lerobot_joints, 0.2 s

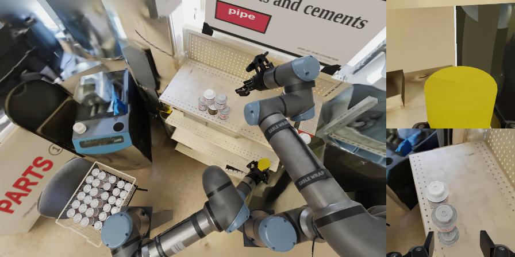R joints -75 -91 -105 -43 108 -28, 592 -198 311, 39 42 -82, 73 -68 0, 58. L joints -150 -170 -86 57 104 -5, 337 -416 -133, 67 -67 -32, -71 -71 0, 61. Camera 87 -2 979, 40 3 -91, 2 -100 -2
{"right_j1.pos": -74.8, "right_j2.pos": -90.9, "right_j3.pos": -105.4, "right_j4.pos": -43.2, "right_j5.pos": 107.7, "right_j6.pos": -27.6, "right_grip.pos": 67, "left_j1.pos": -150.3, "left_j2.pos": -169.7, "left_j3.pos": -86.3, "left_j4.pos": 56.6, "left_j5.pos": 104.3, "left_j6.pos": -5.1, "left_grip.pos": 69}

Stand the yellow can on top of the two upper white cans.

{"right_j1.pos": -77.0, "right_j2.pos": -87.3, "right_j3.pos": -102.6, "right_j4.pos": -49.5, "right_j5.pos": 107.5, "right_j6.pos": -27.3, "right_grip.pos": 67, "left_j1.pos": -147.6, "left_j2.pos": -159.3, "left_j3.pos": -99.0, "left_j4.pos": 59.4, "left_j5.pos": 101.8, "left_j6.pos": -4.2, "left_grip.pos": 23}
